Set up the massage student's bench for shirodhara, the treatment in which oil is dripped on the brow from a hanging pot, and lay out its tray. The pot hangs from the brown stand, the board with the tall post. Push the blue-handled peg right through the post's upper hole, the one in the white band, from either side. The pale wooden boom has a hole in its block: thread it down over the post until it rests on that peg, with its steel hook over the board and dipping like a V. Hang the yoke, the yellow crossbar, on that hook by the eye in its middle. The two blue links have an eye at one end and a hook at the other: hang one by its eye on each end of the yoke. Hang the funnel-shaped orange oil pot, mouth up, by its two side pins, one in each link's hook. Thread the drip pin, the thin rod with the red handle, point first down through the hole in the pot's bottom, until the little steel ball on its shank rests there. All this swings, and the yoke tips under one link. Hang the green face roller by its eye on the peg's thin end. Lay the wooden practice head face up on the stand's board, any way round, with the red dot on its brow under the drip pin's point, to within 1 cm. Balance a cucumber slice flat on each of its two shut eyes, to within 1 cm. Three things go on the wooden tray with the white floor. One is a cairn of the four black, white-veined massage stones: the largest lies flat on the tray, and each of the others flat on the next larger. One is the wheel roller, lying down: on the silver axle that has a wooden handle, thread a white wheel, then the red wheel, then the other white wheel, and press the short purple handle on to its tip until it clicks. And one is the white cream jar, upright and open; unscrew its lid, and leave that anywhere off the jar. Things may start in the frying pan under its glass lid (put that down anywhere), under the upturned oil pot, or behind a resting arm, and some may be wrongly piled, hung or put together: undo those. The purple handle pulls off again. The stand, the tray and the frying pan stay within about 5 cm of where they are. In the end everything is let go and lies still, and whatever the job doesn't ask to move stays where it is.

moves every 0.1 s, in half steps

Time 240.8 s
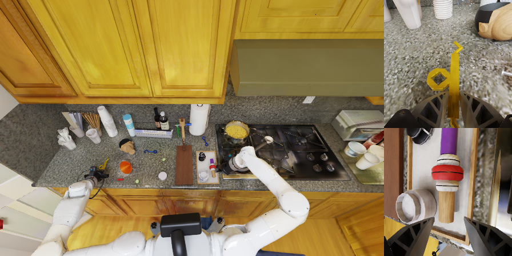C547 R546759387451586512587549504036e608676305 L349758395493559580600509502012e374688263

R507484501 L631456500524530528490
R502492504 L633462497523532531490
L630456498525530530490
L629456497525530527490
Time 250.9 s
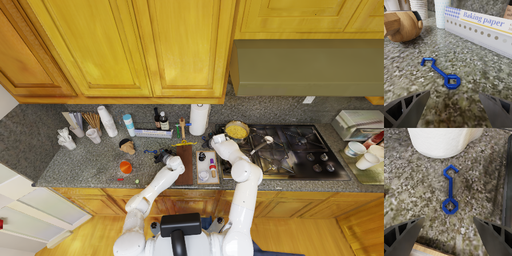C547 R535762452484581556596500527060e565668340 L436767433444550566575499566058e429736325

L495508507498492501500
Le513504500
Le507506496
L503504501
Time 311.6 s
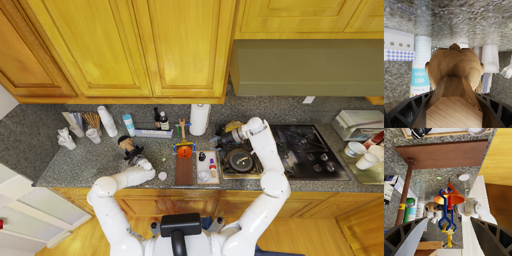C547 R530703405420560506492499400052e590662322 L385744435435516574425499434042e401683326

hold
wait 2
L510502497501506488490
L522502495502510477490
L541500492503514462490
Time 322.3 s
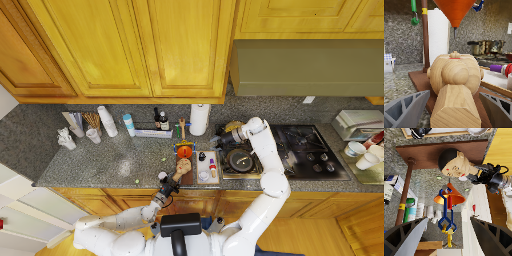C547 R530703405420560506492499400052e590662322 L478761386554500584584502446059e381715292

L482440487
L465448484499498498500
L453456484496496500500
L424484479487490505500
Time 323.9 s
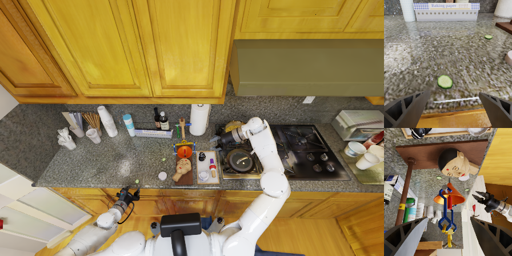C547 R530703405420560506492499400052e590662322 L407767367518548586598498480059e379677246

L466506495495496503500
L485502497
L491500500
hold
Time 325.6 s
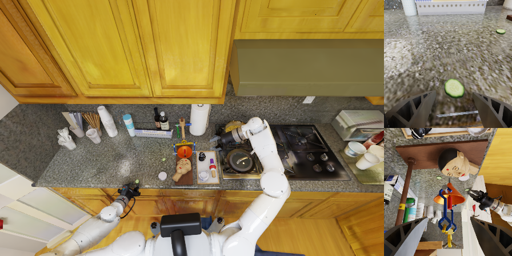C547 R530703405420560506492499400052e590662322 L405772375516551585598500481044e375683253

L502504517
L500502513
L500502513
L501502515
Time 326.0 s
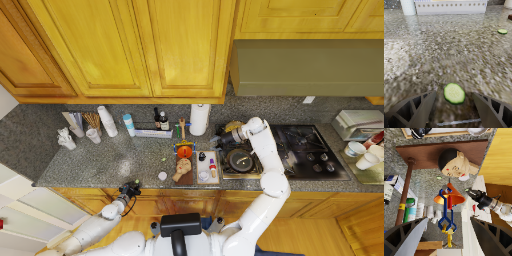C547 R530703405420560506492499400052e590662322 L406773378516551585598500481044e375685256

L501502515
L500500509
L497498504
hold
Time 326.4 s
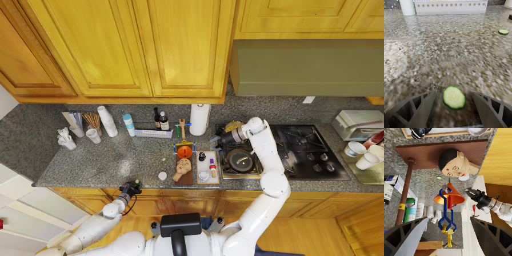C547 R530703405420560506492499400052e590662322 L406773379516550585598500481044e374686257

hold
L499500503
L499502503
L498506501
L498506501
L500500500
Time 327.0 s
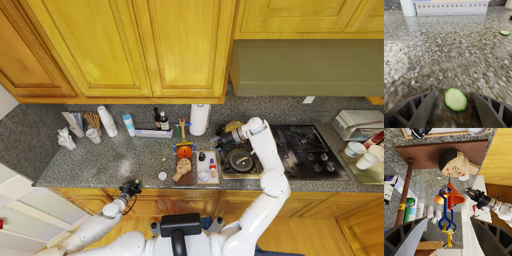C547 R530703405420560506492499400052e590662322 L406773380516550585598500482044e374686257

L500500500
hold
hold
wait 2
L500500500500500500495
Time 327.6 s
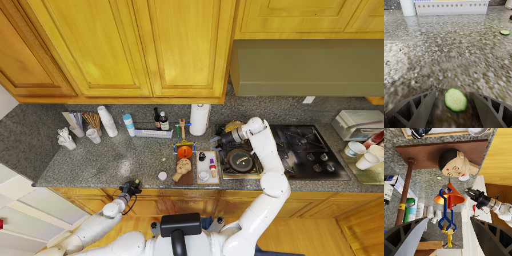C547 R530703405420560506492499400052e590662322 L406773380516550585598500482043e374686258

L500500500500500500495
L500500500500500500494
L500500500500500500494
L500500500500500500494
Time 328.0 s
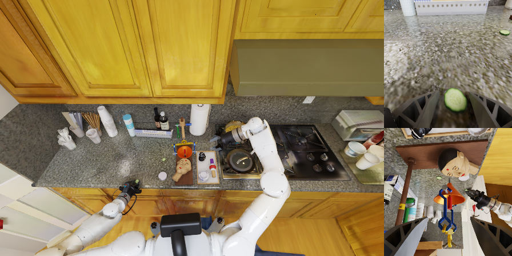C547 R530703405420560506492499400052e590662322 L406773380516550585598500482035e374686257

L499500498500500500494
L499500498500500500494
L500500500500500500494
L500500500500500500494
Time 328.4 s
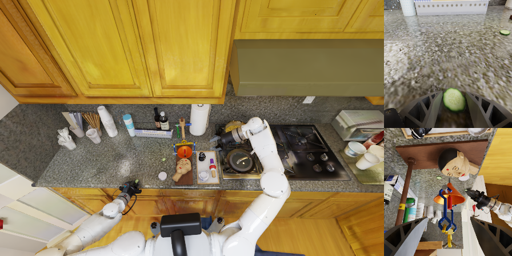C547 R530703405420560506492499400052e590662322 L406773380516550585598500482027e374686257

L500500500500500500494
L500500500500500500494
L500500500500500500495
L500500500500500500495
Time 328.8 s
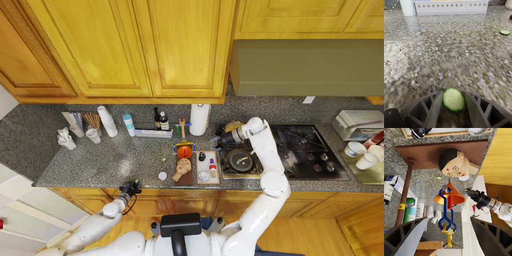C547 R530703405420560506492499400052e590662322 L406773380516550585598500482026e374686257

L500500500500500500507
hold
hold
hold
L500478500
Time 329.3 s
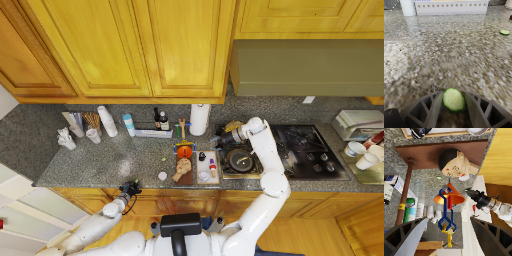C547 R530703405420560506492499400052e590662322 L406773380516551585598500482026e374686257

L500456500
L515438508503506501500
L533434512502512499500
L569446525502528499500
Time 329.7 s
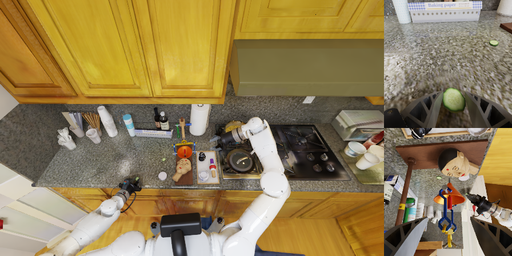C547 R530703405420560506492499400052e590662322 L411763381522551583597499475026e375684254

L598458537504540500500
L614466542504546500500
L615468544502546499500
L614468547502548499500
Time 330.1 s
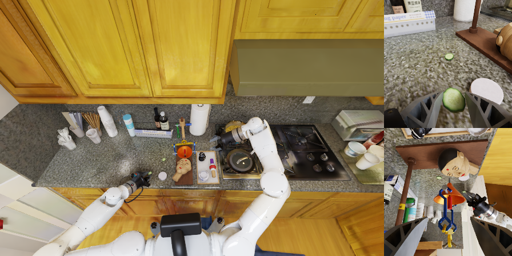C547 R530703405420560506492499400052e590662322 L434758388548551571583498445026e374691265

L614466547503548501500
L611466546503546501500
L613466545504546498500
L607468546504544498500
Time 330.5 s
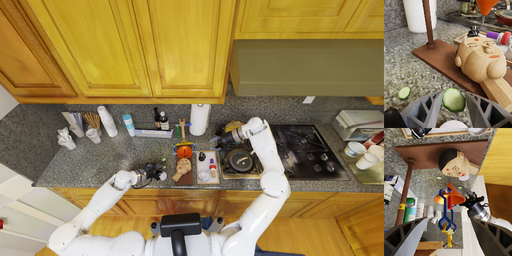C547 R530703405420560506492499400052e590662322 L459752395570550551559498420026e376701285

L603472546503542501500
L591474541503536501500e547540604
L580476537502532499500e551534595
L563480531501526497500
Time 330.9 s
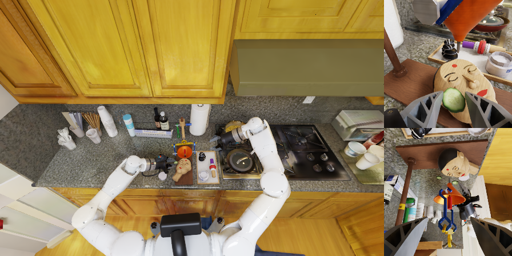C547 R530703405420560506492499400052e590662322 L477748401581550531536499407026e384708305

L550484528502520499500
L532490519501514502500
L524496512500510500500
L511498508
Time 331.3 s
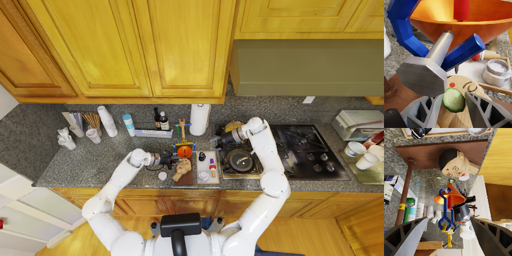C547 R530703405420560506492499400052e590662322 L484746405584549523527499404026e390708313

L504502503
hold
hold
L504506503
L506512504
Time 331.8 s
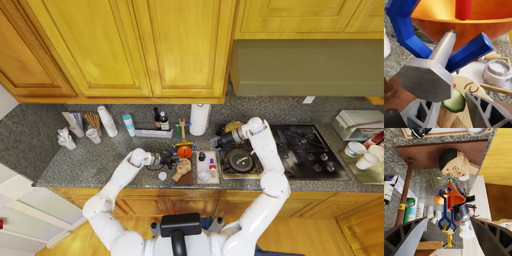C547 R530703405420560506492499400052e590662322 L484746405584549523527499404026e391708314

L509514504
L505516504
L504514503
L501514502
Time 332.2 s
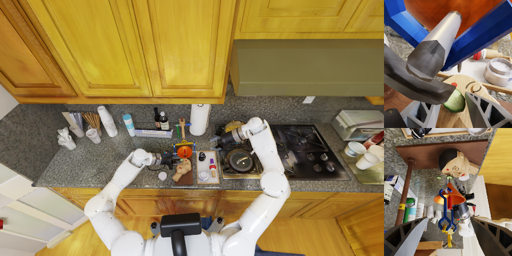C547 R530703405420560506492499400052e590662322 L485749406584549523527499404026e391709315

L502512499
L500508500501500502514
L500506500501500502511
L502502499501500502506
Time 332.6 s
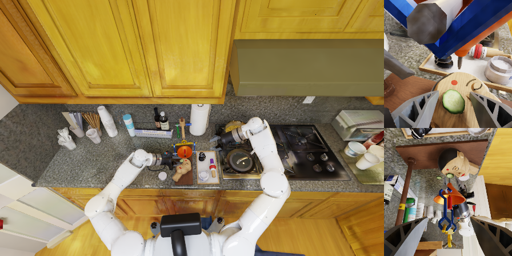C547 R530703405420560506492499400052e590662322 L485750406584550523527499404037e392710315

hold
hold
hold
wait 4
L483486498
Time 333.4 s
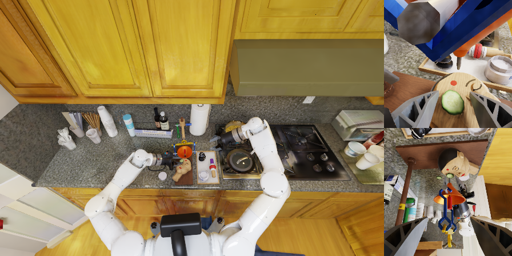C547 R530703405420560506492499400052e590662322 L485750405583550523527500404037e391709314

L467472492
L460456492
L466448491
L462456497501494497523
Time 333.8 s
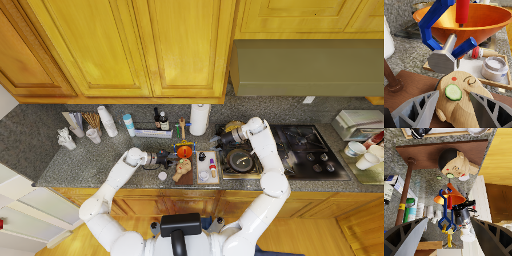C547 R530703405420560506492499400052e590662322 L478743404583550524528500404041e387706310

L454470503501486497523
L435518513500472500513
L420558519500462500500
L412582516497458499500
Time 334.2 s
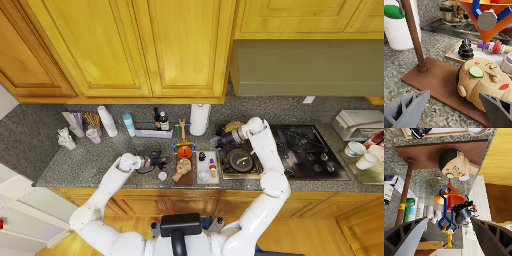C547 R530703405420560506492499400052e590662322 L463748408576550542548500412059e382706301

L412582516497456499500
L421574516499460498500
L432568512499466498500
L446554510497474499500
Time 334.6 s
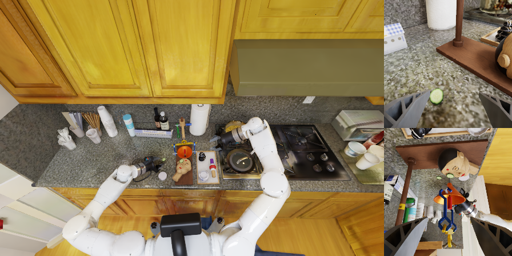C547 R530703405420560506492499400052e590662322 L448760412563549560569500427059e378708292

L454546508497478499500
L469530505499484498500e499514485
L478524500499490498500e501514488
L490508503
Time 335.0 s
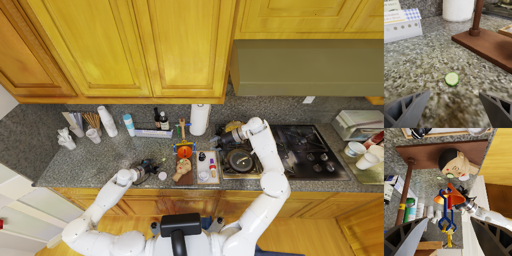C547 R530703405420560506492499400052e590662322 L441767413556550566577499436059e378710289

L496502502
hold
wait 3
L510506515500498500495
L518516527500498500495
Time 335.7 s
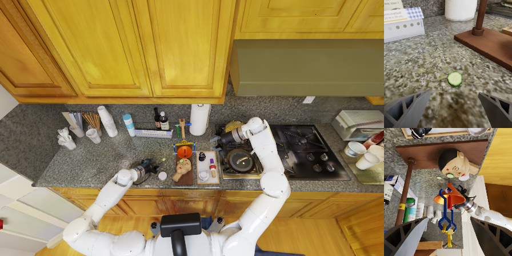C547 R530703405420560506492499400052e590662322 L442768415555550567578499437056e379711290

L525518530500500500494
L518516527500500500494
L515512521500500500494
L513510516500500500494
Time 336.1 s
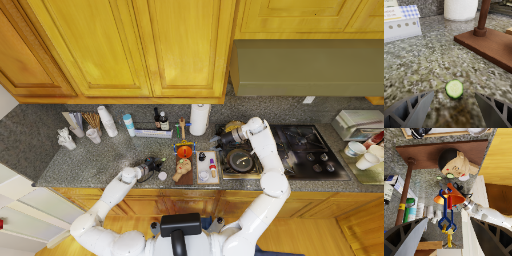C547 R530703405420560506492499400052e590662322 L445771420555549567578499437048e381715295

L510508515500500500494
L509508513
L509506509
L508506507
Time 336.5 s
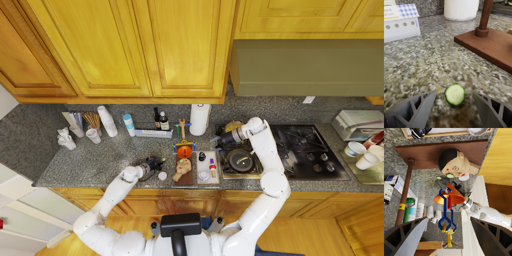C547 R530703405420560506492499400052e590662322 L447772422555549567578499437044e383716298

L509506509
L509506509
L505504506
L502504504
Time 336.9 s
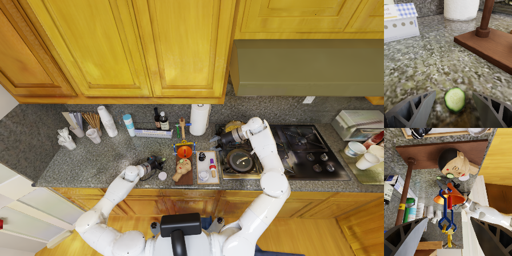C547 R530703405420560506492499400052e590662322 L448772423555549568578499437044e384717299

L500502500
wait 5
L502504499
L502506499
L502506499
L502508499
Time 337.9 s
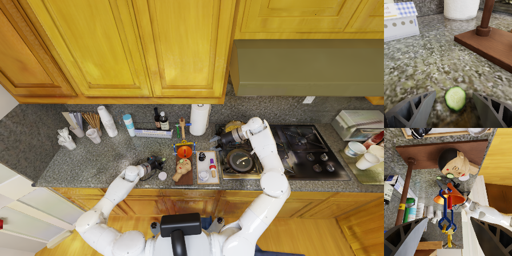C547 R530703405420560506492499400052e590662322 L448773423555549567578499437044e384717299

L502508499
L500500500
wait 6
L500500500500500500495
L500500500500500500495
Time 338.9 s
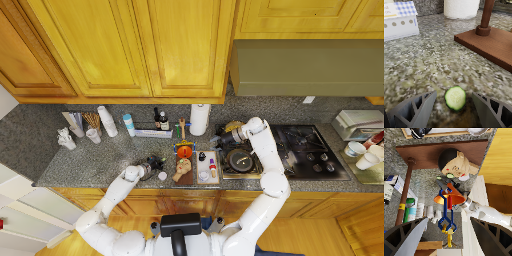C547 R530703405420560506492499400052e590662322 L448773423555549567578499437041e384717299

L500500500500500500494
L500500500500500500494
L500500500500500500494
L500500500500500500494
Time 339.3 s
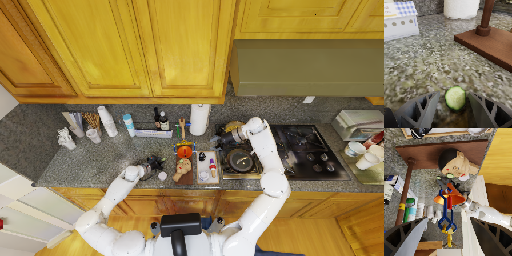C547 R530703405420560506492499400052e590662322 L448773423555549567578499437033e384717299

L500500500500500500494
L500500500500500500494
L500500500500500500494
L500500500500500500494
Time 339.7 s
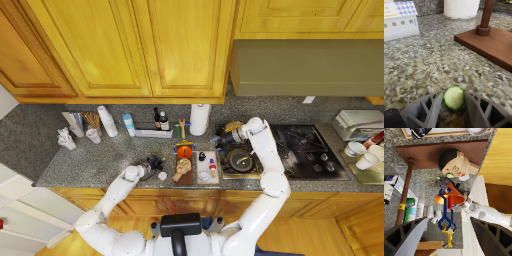C547 R530703405420560506492499400052e590662322 L448773423555549567578499437026e384717299

L500500500500500500494
L500500500500500500494
L500500500500500500495
L500500500500500500495
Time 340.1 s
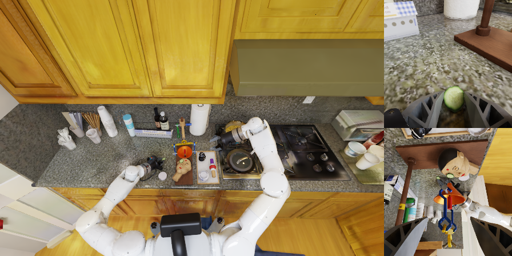C547 R530703405420560506492499400052e590662322 L448773423555549567578499437025e384717299

L500500500500500500507
hold
hold
hold
L500480500
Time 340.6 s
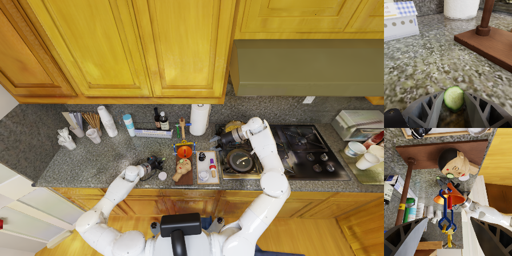C547 R530703405420560506492499400052e590662322 L448773423555550567578499437025e384717299

L500458500
L508434498502502499500
L516426496504504500500
L545424479503512501500
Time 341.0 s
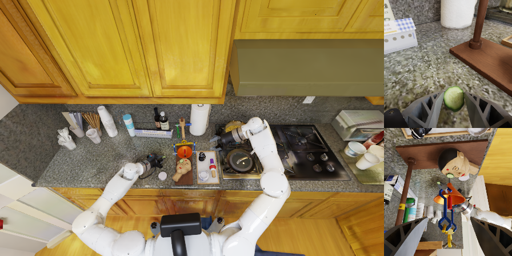C547 R530703405420560506492499400052e590662322 L451762421557550565576499435025e382713298

L570424466502518499500
L592424455502522499500
L594432451502522499500
L600448449502524499500
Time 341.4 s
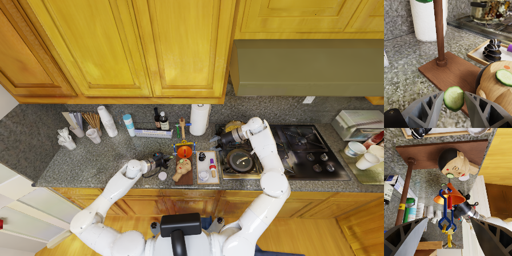C547 R530703405420560506492499400052e590662322 L466751413564550558567499426025e382711299

L601462448502524499500
L592480452502520499500e515518517
L581492456503516501500e515522517
L565498464500514500500
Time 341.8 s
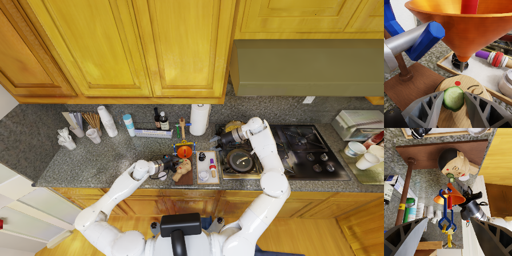C547 R530703405420560506492499400052e590662322 L485747403572550548555499417025e385713303

L553496473500512500500
L536498483500508500500
L527500486
L512500494
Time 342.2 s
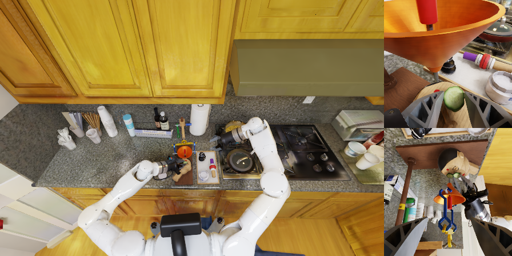C547 R530703405420560506492499400052e590662322 L492746399575550544551499414025e386714305

L507500496
L503500501
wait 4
L503506501
L505512502
L505516502
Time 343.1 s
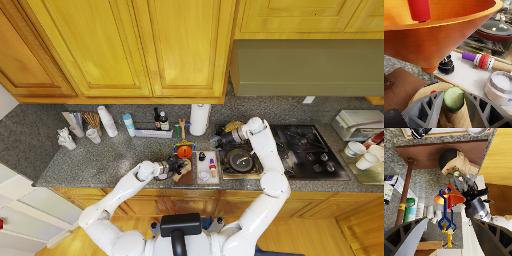C547 R530703405420560506492499400052e590662322 L493748399575550544551499414025e387715305

L503514501
L501514502
L501512502
L500510500
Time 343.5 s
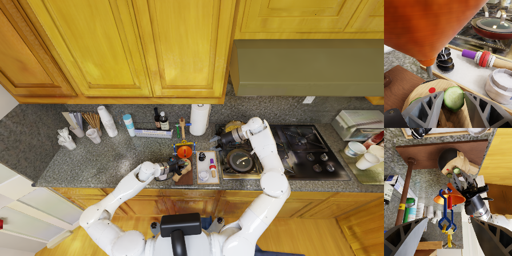C547 R530703405420560506492499400052e590662322 L493750399575550544551499414025e387716305

L500506500502500499514
L498504501502500499512
L498502501500500500507
hold
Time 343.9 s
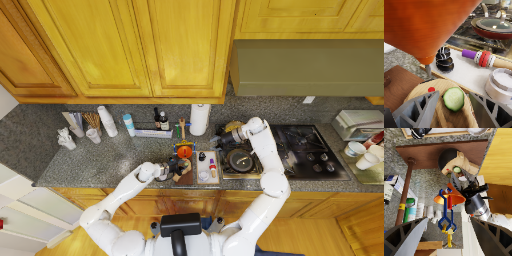C547 R530703405420560506492499400052e590662322 L493751399575549544551499414036e387716305

hold
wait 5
L485486492
L471472483
L467456483
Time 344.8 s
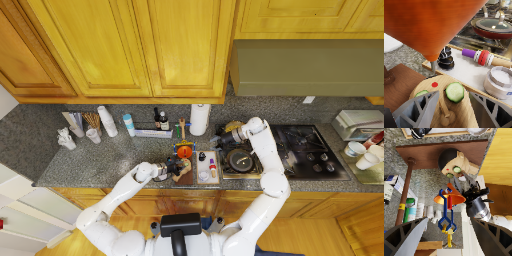C547 R530703405420560506492499400052e590662322 L490748397575550544551499414036e384714302

L470450482
L468446482
L468444482
L459454481
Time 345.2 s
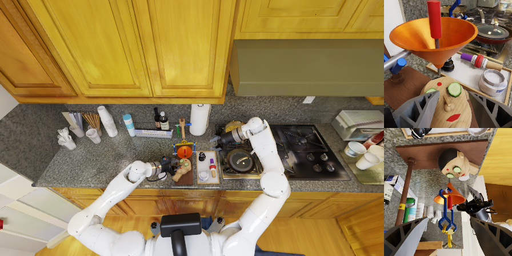C547 R530703405420560506492499400052e590662322 L483738394575550544551499414036e380709297

L454466481
L458476484
L477482490
L482486491
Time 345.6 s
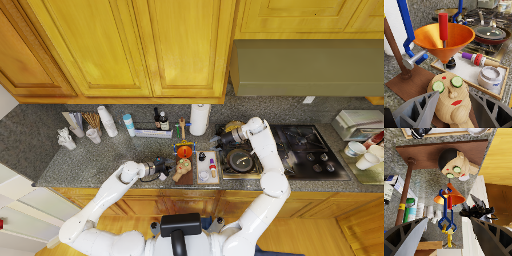C547 R530703405420560506492499400052e590662322 L476734391575550544551499414036e377705291

L481486489
L479486490
L485488492
L487490493
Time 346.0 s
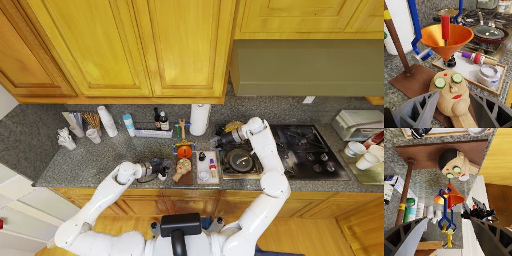C547 R530703405420560506492499400052e590662322 L472733389575550544551499414036e376703288

L492492497
L492492497
L491492496
L487490496
